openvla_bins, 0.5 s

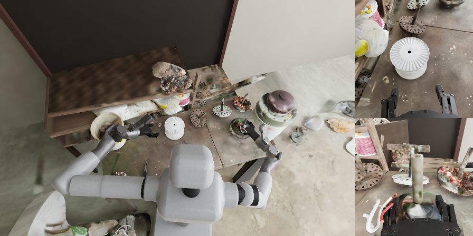R 447 42 1405, -52 -67 52, 85 -45 28, 68. L -137 73 1268, 65 -5 76, 55 71 -43, 68. Camera 1324, 1 -52 -85

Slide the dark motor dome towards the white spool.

126 129 127 128 127 128 93 128 128 128 128 128 128 243
